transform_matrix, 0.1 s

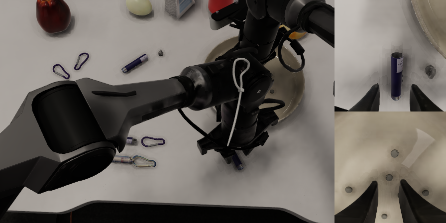R 397 -129 38, -2 -1 -100, 56 -83 -1, 21. L 222 -103 33, -18 -8 -98, 45 -89 -1, 29. Camera -9 -8 715, 41 5 -91, 7 -100 -2
right matrix: 0.825 0.565 -0.024 0.397 0.565 -0.825 -0.005 -0.129 -0.023 -0.009 -1.000 0.038; gripper: 0.021
left matrix: 0.874 0.453 -0.179 0.222 0.446 -0.892 -0.079 -0.103 -0.195 -0.010 -0.981 0.033; gripper: 0.029

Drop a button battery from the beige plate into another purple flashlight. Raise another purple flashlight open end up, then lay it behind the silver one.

right matrix: 0.825 0.565 -0.024 0.397 0.565 -0.825 -0.005 -0.129 -0.023 -0.010 -1.000 0.038; gripper: 0.022
left matrix: 0.869 0.458 -0.189 0.220 0.450 -0.889 -0.084 -0.104 -0.207 -0.012 -0.978 0.037
